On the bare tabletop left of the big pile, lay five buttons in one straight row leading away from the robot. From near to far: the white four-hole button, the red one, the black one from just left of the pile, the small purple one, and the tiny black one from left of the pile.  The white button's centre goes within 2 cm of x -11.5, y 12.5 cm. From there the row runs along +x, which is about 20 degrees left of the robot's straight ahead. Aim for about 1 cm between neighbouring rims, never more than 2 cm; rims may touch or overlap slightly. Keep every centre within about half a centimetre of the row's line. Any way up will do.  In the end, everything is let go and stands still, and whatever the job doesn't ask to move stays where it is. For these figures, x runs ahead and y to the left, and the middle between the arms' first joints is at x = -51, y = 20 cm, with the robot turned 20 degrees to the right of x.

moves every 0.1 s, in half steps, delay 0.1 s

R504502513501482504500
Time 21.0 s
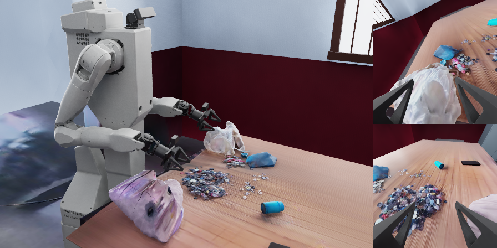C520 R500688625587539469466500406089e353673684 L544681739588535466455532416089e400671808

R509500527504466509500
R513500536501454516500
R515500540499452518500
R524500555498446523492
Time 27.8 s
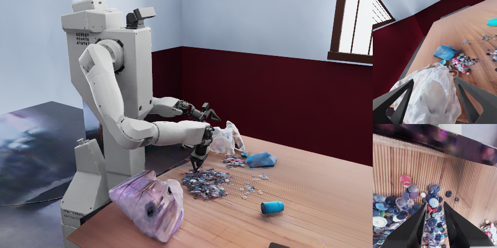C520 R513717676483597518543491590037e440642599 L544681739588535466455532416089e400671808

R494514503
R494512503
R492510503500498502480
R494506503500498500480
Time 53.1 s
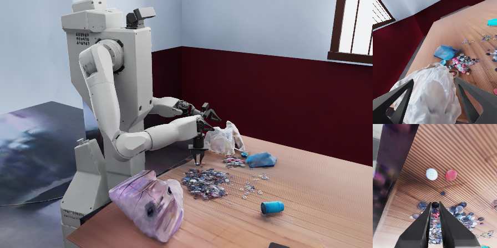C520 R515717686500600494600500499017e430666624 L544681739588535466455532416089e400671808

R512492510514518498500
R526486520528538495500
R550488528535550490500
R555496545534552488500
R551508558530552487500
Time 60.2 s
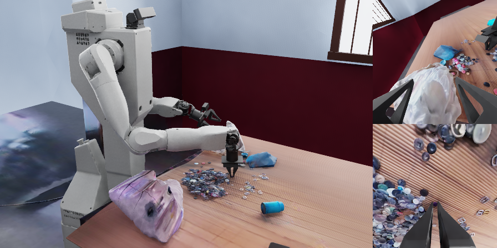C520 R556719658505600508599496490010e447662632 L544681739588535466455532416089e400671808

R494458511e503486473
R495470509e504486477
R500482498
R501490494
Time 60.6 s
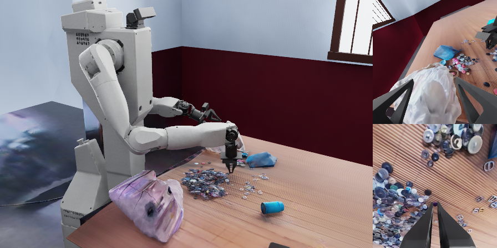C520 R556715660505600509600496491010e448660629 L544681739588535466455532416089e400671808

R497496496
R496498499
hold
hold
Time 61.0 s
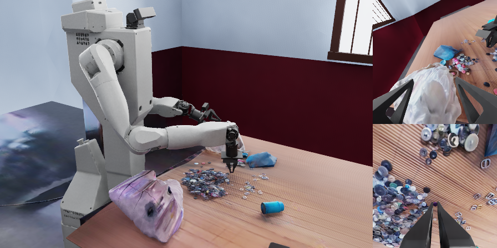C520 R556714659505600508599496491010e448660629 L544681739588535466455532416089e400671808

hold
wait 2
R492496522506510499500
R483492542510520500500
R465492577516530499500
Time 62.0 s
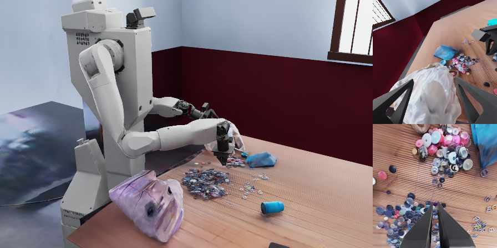C520 R545712680512597519590498456010e436669638 L544681739588535466455532416089e400671808

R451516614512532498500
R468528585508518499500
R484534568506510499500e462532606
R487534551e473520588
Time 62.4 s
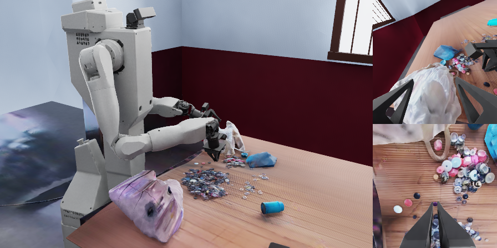C520 R538716696517596521582498443010e427677653 L544681739588535466455532416089e400671808

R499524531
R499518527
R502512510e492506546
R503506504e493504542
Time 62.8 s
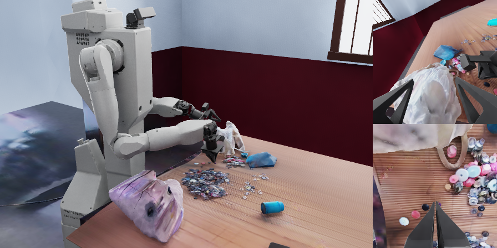C520 R538720700517596522582498443003e424679662 L544681739588535466455532416089e400671808

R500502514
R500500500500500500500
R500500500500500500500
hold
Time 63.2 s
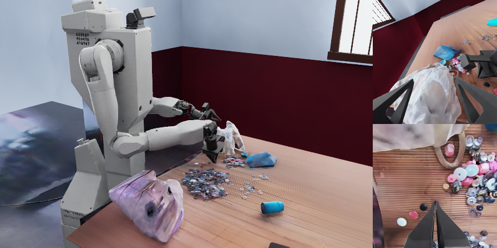C520 R538720699518596521581498442003e423679666 L544681739588535466455532416089e400671808

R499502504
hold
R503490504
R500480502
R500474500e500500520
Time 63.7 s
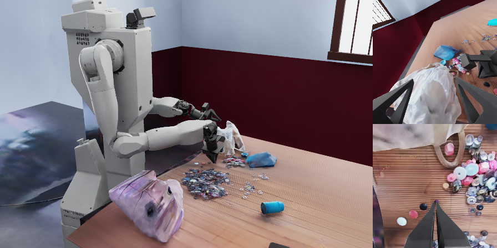C520 R538720700517596522581499442003e423679667 L544681739588535466455532416089e400671808

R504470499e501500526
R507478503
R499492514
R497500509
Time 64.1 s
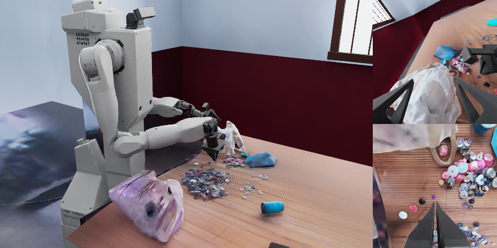C520 R538716698517596520581498441003e424679668 L544681739588535466455532416089e400671808

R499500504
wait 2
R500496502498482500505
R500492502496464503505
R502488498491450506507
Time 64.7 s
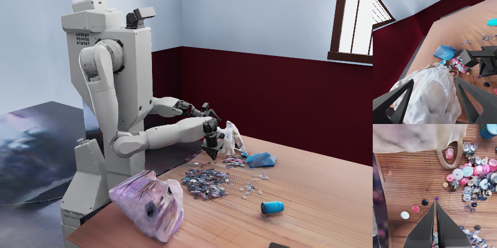C520 R537716701515596522586499449005e425679668 L544681739588535466455532416089e400671808

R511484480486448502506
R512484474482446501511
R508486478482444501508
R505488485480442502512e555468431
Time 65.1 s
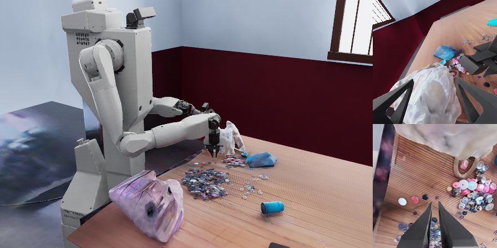C520 R538713700505598518599498485016e433676658 L544681739588535466455532416089e400671808

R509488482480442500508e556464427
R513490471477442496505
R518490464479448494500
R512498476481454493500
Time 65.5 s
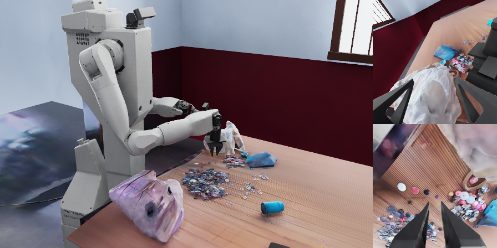C520 R538711700500600507596498528025e442670648 L544681739588535466455532416089e400671808

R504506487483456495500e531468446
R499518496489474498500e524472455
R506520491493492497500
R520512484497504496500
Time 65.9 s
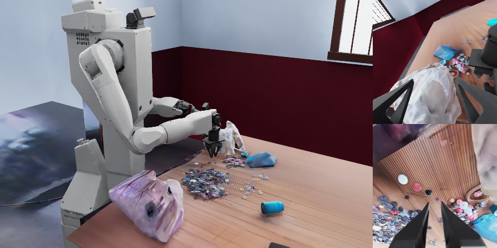C520 R537713701501600499586499551025e446666642 L544681739588535466455532416089e400671808

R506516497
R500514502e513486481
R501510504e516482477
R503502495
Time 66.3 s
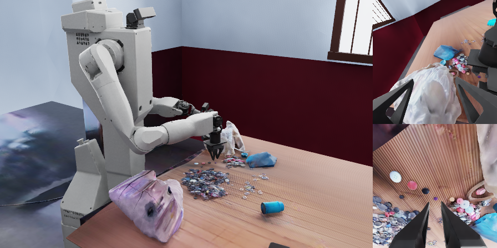C520 R538716701502600499586499551025e447665640 L544681739588535466455532416089e400671808

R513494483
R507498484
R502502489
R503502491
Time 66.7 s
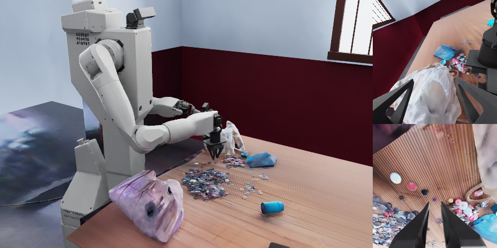C520 R539715701502600499586499551025e449663639 L544681739588535466455532416089e400671808

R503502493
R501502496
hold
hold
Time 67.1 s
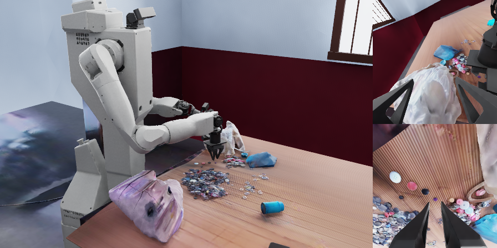C520 R539716700502600498587499550025e449663639 L544681739588535466455532416089e400671808

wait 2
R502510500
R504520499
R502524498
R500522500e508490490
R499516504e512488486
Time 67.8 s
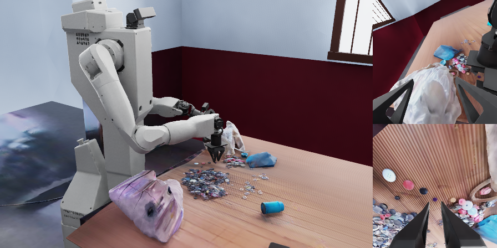C520 R540719699503600498587498549025e449663639 L544681739588535466455532416089e400671808

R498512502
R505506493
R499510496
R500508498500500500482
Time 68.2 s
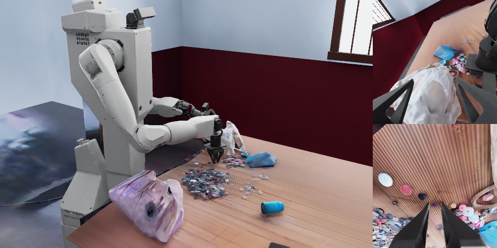C520 R540721700503600498587499550025e450662638 L544681739588535466455532416089e400671808

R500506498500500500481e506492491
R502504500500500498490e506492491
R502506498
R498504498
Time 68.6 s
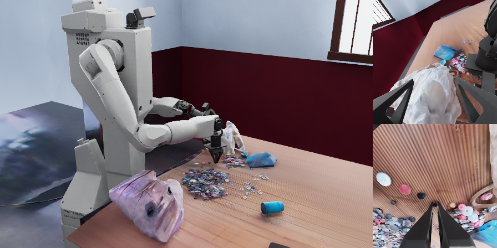C520 R540721700504600498587498550010e451661637 L544681739588535466455532416089e400671808

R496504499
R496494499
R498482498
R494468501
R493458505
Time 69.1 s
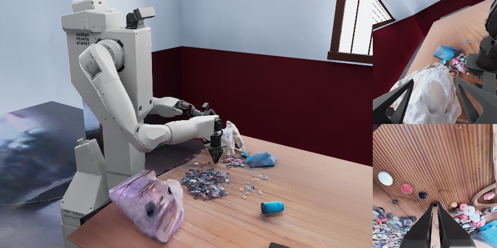C520 R539721699502600497587499550010e451661636 L544681739588535466455532416089e400671808

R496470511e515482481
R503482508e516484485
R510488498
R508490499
